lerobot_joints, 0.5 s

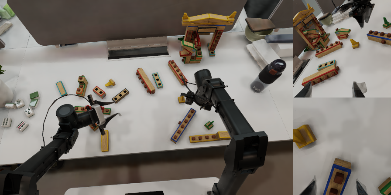R joints 5 109 90 -60 1 27, 403 -273 88, 18 0 -98, -37 -93 -6, 44. L joints -9 90 43 34 56 40, 368 99 183, 38 -91 -15, -84 -27 -46, 44. Camera 39 -28 903, 46 -1 -89, -7 -100 -2
{"right_j1.pos": 4.8, "right_j2.pos": 109.2, "right_j3.pos": 90.3, "right_j4.pos": -59.8, "right_j5.pos": 0.7, "right_j6.pos": 26.7, "right_grip.pos": 50, "left_j1.pos": -9.3, "left_j2.pos": 90.4, "left_j3.pos": 43.3, "left_j4.pos": 33.8, "left_j5.pos": 56.2, "left_j6.pos": 40.1, "left_grip.pos": 50}

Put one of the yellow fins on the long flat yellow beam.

{"right_j1.pos": 10.4, "right_j2.pos": 119.7, "right_j3.pos": 103.4, "right_j4.pos": -58.0, "right_j5.pos": 1.2, "right_j6.pos": 4.9, "right_grip.pos": 50, "left_j1.pos": -9.3, "left_j2.pos": 90.4, "left_j3.pos": 43.3, "left_j4.pos": 33.8, "left_j5.pos": 56.2, "left_j6.pos": 40.1, "left_grip.pos": 51}
